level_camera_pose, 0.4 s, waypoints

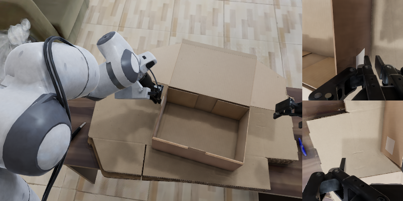R 448 729 305, -19 98 5, -94 -19 28, 88. L 23 844 444, 47 87 -17, -83 50 26, 14. Camera 966, 0 89 46, 100 0 0
R612682326481598505406481528088 L506711361547587483417550526014

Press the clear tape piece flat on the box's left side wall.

R612682326481598506406481528088 L508711361549586484418551525013
